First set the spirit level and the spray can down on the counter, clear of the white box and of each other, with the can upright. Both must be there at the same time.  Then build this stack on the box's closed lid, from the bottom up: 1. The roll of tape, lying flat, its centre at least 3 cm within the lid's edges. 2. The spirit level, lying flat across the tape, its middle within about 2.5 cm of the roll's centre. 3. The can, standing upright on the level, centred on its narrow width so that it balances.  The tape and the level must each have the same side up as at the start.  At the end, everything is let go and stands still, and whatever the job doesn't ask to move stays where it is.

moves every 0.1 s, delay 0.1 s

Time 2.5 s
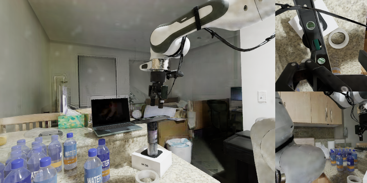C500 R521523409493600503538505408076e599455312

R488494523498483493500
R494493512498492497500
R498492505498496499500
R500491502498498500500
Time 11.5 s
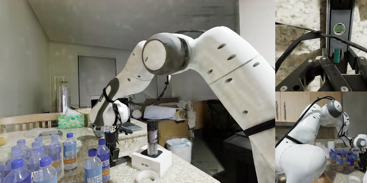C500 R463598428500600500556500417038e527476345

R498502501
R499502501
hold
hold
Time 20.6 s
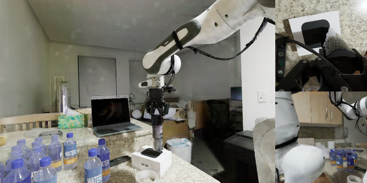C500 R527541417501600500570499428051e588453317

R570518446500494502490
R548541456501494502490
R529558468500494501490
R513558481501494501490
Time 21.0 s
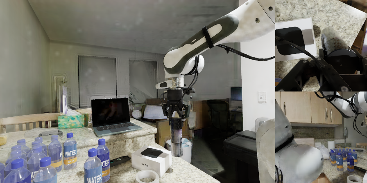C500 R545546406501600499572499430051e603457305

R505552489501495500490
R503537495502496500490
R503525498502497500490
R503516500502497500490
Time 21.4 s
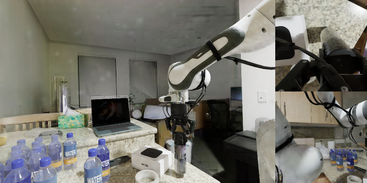C500 R547561402500600498574499433051e605458305

R504510500
R504508501
R504507500
R504505500
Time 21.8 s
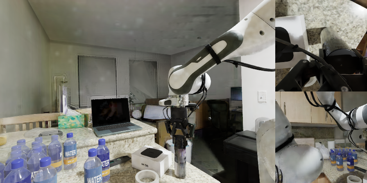C500 R547564402500600499574499433051e604457306

R503504500
R503502500
R503502500
R503501499
R503501499
R503501499
R503501499
R503501499
R503501499
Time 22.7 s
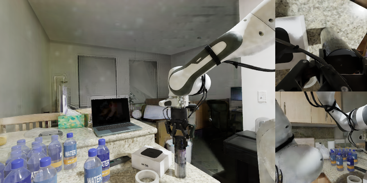C500 R547565402500600499575499433051e604457306

R502501499
R502500499
R502500498
R502500498
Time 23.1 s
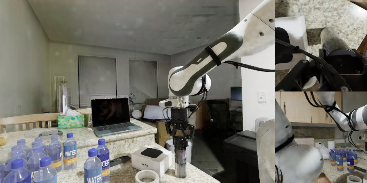C500 R547565402501600500575499434051e604457306

R502500498500501501537
R502500498500501501537
R502500498500501501536
R502500498500501501527
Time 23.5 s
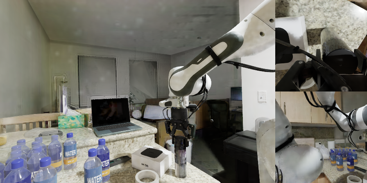C500 R547565402500600500575500434065e604457306

R501482498500501500518
R501464498500500500509
R496447497
R491435496
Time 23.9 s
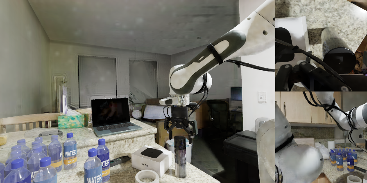C500 R547562403499600501575501434088e606458304

R469450493498499499464
R447470489497499500464
R427499485496499499466
R416519484495500497476
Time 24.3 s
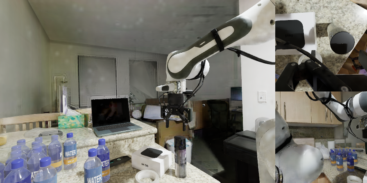C500 R540548402497600504578505437072e607459303

R411532488496500497486
R409539492496501497500
R415549495496501497500
R421556497497501497500
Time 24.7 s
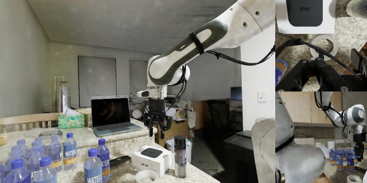C500 R517556397497600502580504440052e597455312

R442570500497501496500
R460582501498501496500
R476581502498502497500
R486576502498501498500
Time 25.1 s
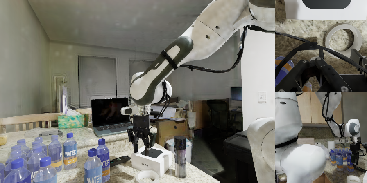C500 R501574397498600502581502441052e578452322

R491560500
R493545500
R493532499
R493525497
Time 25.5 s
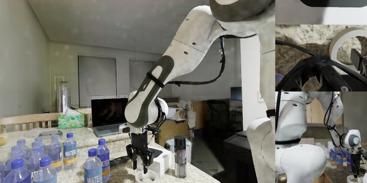C500 R500591398500600502581501441052e564454328

R493517496
R493512495
R493508495
R492506495
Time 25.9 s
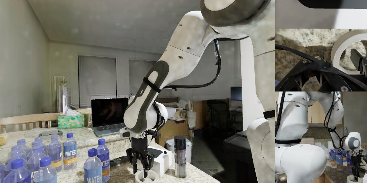C500 R500595398500600501581501441052e560455329

R493505496
R495504498
R497503500
R497502501
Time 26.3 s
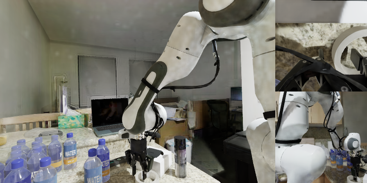C500 R499596397500600500581501441052e559455329

R498501501
R497500501
R497500501
R497500501
R497500501
R497500501
R498500501
R498500501
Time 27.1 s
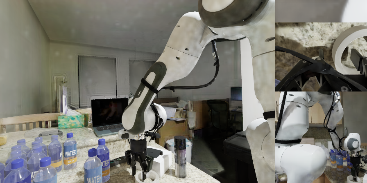C500 R499597397499600500581501441052e558455330

hold
hold
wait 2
R500500500499500499460
R500500500499501499460
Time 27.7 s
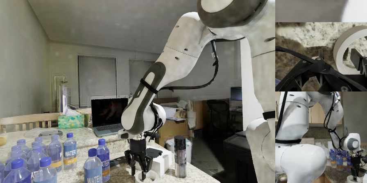C500 R498597397499600500581501441051e558455330

R501500499499501499460
R501500499499501499461
R501500498499500499471
R501500498499500499480
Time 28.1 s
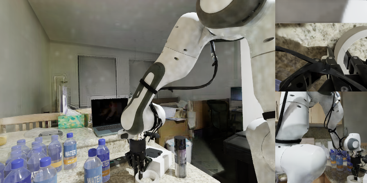C500 R498597397500600500581501441017e557456330

R501487498499500499488
R502474498499501499489
R502450498499502499489
R504429497500504499490
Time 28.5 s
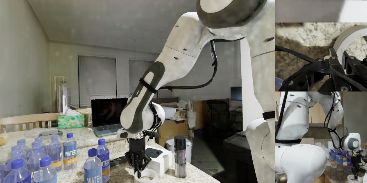C500 R497595398500600500581500441013e559455329

R507417499500506500490
R510414500500507500490
R519434518501508499490
R525455536501509498490
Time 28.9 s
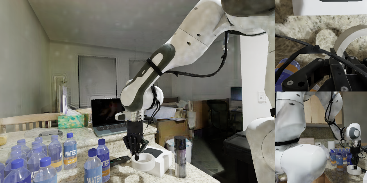C500 R495575399498600499579501439013e569453325

R532482558501510497490
R535500572501510495490
R533513576500508495490
R527521574499506495490
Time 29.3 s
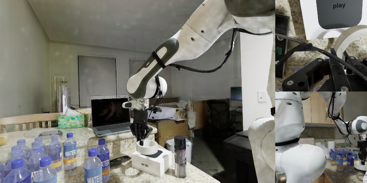C500 R502567414496600501573503432013e571453326

R518526558499504496490
R511528543499503496490
R505525526500502497490
R502520516
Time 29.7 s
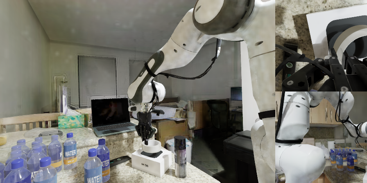C500 R508574429499600500570500428013e560456334

R502513509
R502507506
R502503505
R502502504
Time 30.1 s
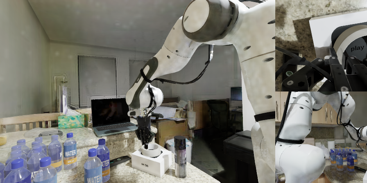C500 R508580431501600500570499428013e555458337

R502501504
R503500504
R503500504
R503500504
R503500504
R503500504
R503500503
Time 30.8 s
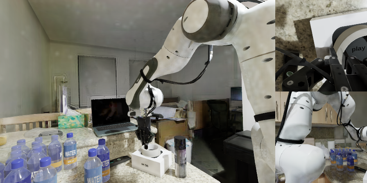C500 R508580431500600500569500428013e555458337

R502500502
hold
hold
hold
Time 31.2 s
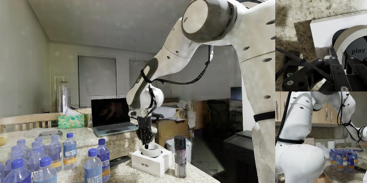C500 R509580432500600500569500428013e555458337

hold
R500500500500500500540
R500500500500501500540
R500500500500501500539
R500500499500501500530
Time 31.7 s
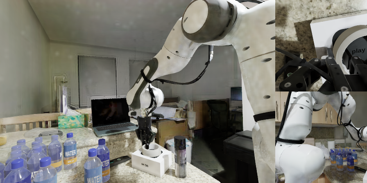C500 R509580432500600500569500428027e555458337

R500482499500501500521
R499464499500500500511
R488452497499502500500
R479446493499503499500
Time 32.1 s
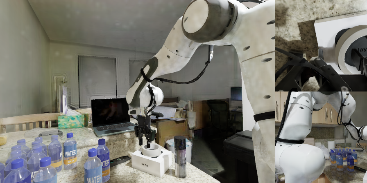C500 R507577434499600501569502428053e555458337

R459465489499505498524
R442488487499507497524
R432517486498509496522
R426537488498510495513
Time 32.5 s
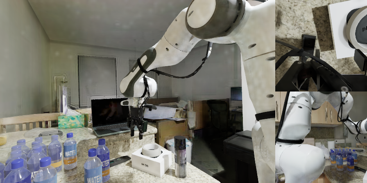C500 R494566432496600502568504426068e554458336

R427552493498511495500
R428558498499511496500
R440558503500510497500
R452555505500509497500
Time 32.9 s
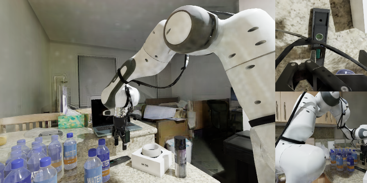C500 R473580427498600499562501422077e540465340

R470543507501507498500
R482532507501506499500
R491522506501505499500
R495515504501504500500
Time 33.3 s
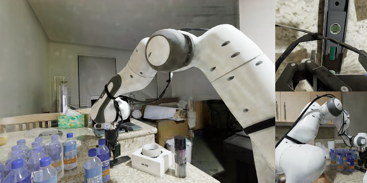C500 R464595428500600499559499420077e529474345

R497507503501504500500
R497501502501504500500
R497497501501504500500
R497496501500503500500
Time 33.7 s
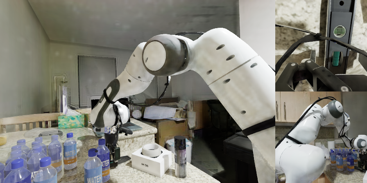C500 R463599429500600500559500419077e527477346

R497496501500503500500
R498496500500503500500
R498497500500503500500
R498497499500503500500
R498497499500503500500
R498497499
R499497500
R499497500
R499497500
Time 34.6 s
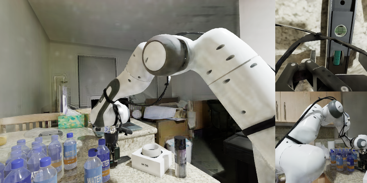C500 R463599429500600500558500419077e527477346

R499497499
R499497499
R499497499
R500498499
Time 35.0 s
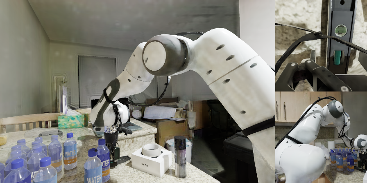C500 R463599429499600500557500418077e527477346

R500498499
R500498499
R500498499
R500498499
R500498499
R500498499
hold
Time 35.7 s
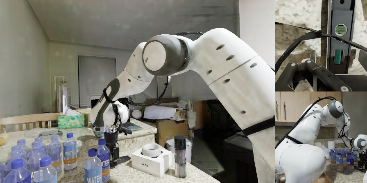C500 R462599429499600500556500417077e527477346

hold
R501499499
R502499499
R502499499500500499460
R502499499500500499460
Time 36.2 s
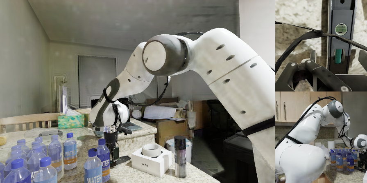C500 R462598429499600500556500417076e527477346

R502499499500500499460
R502499499500500499463
R502499499500500499473
R502499499500500499483
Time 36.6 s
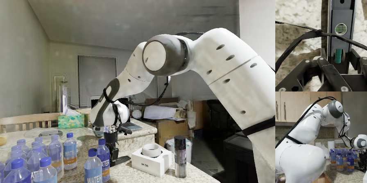C500 R462598429499600500556500417042e527477346

R502485499500500499489
R502471499500501499489
R505445499500505499489
R509423498500509499490
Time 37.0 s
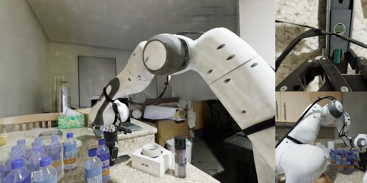C500 R462596429499600500555500416039e528475345

R525412496500513499490
R540411494500516499490
R563430490500519499490
R581452486499520499490
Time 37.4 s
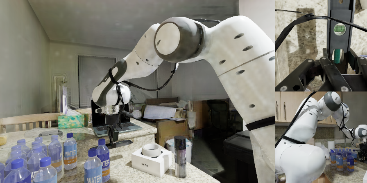C500 R466572431499600501543501410039e537467341

R594478481499520499490
R600496477498520500490
R598506476499518501490
R594511477500516502490
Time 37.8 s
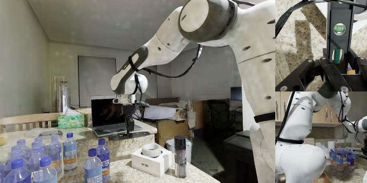C500 R492563430502600499522499403039e553458335

R574517480501512502490
R555521482502508503490
R530522486502505503490
R514522490502502502490
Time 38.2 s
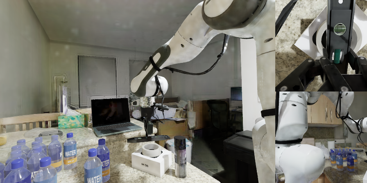C500 R514567426502600498509498400039e566454331

R505518494
R502514497
R501511499
R500510500
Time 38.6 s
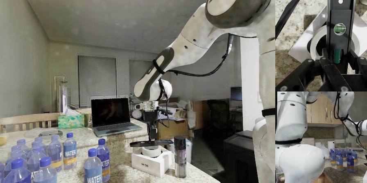C500 R517571424501600498507498400039e567454330

R500508501
R500507501
R499506501
R499506501
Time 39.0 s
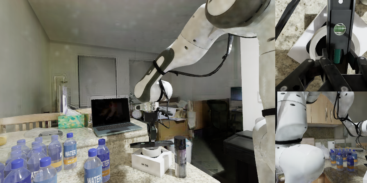C500 R517572424501600498507498400039e567454330

R499506501
R499506501
R499506501
R500505501
R500503500
R500501500
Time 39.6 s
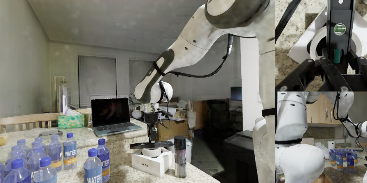C500 R517574424500600499507499400039e567454331

hold
hold
R500500500500500500538
R500500500500500500538
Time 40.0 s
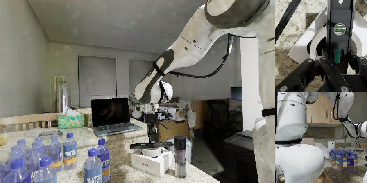C500 R517574424500600500507500400039e567454331

R500500500500500500537
R500500500500500500528
R501484499500500500519
R503468498500500500510
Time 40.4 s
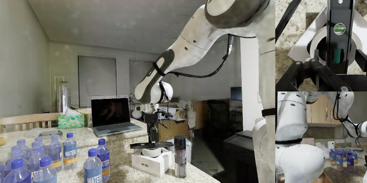C500 R517574424500600500507500400071e568454330

R517449488500500500512
R531435476500500500511
R548436462499500500510
R561442452
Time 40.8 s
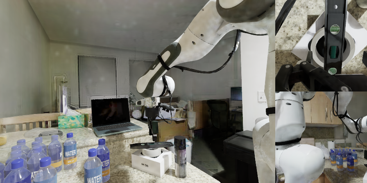C500 R520563423501600501508501400088e575453326

R570458443
R572470438
R559489445
R546503454
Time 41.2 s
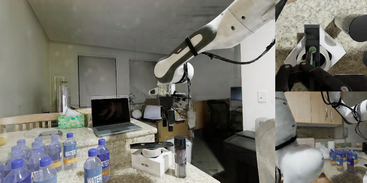C500 R538551412500600500508500400088e595454312

R528507468
R516506479
R508502489
R506499495
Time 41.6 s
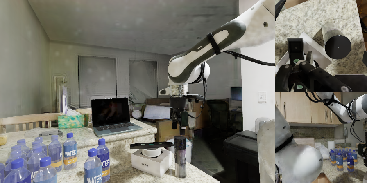C500 R545553403498600500508500400088e605458302

R506498497
R506498498
R506498499
R506497499
R506497499
R506497499
R506497499
R506497499
R505497498
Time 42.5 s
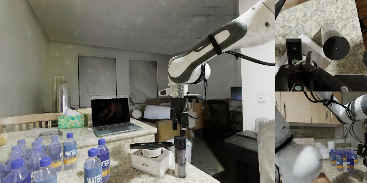C500 R546553403499600500508500400088e605458302

R504498498
R502498498
R501499498
R501500498
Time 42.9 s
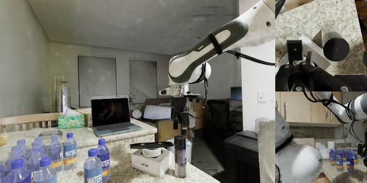C500 R546553403500600501508501400088e605458301

R501500498
R501500498
R501500498
R501500498
R501500498
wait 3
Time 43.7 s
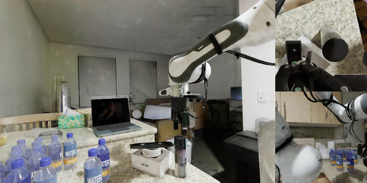C500 R547553402500600500508500400088e605458301

hold
R500511500
R500522500
R500529501
R498531504
R498530507
R498528508
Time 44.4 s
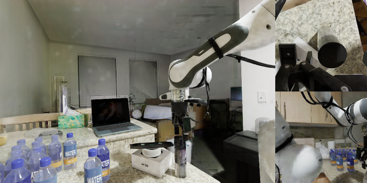C500 R547559400501600499508499400088e605458302

R498521509
R498514509
R498508509
R498505510
